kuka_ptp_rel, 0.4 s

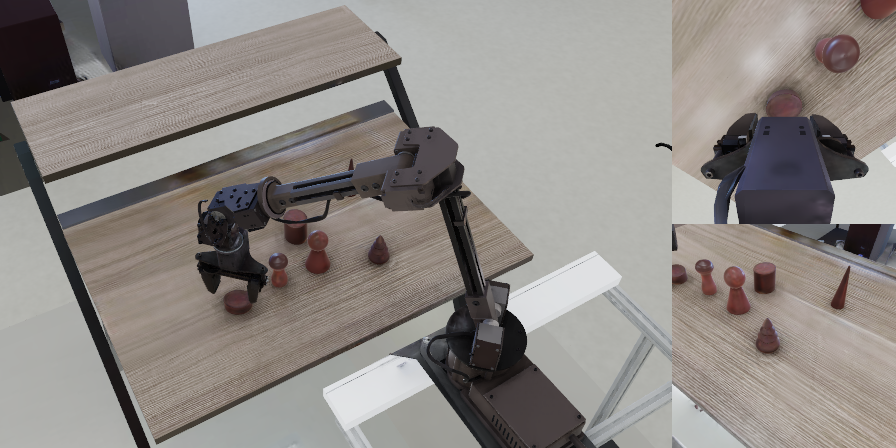R joints 43 18 9 2 61 89, 259 238 51, 0 0 -100, -73 -68 0, 50. Camera -343 456 865, 57 -37 -74, -53 -85 2

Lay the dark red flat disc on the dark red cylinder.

PTP_REL {A1 0.11, A2 -0.14, A3 0.51, A4 -0.25, A5 -1.31, A6 0.25}
GRIP(49.9)
